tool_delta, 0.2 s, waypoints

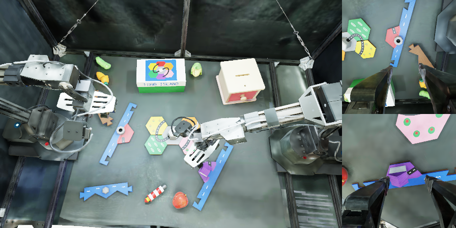R 127 811 193, 6 100 -7, 67 1 74, 54. L -214 640 284, 0 100 0, -100 0 8, 40. Camera 890, 1 91 41, 100 -1 0

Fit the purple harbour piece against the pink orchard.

R485494495500503493501 L500500499499500501501
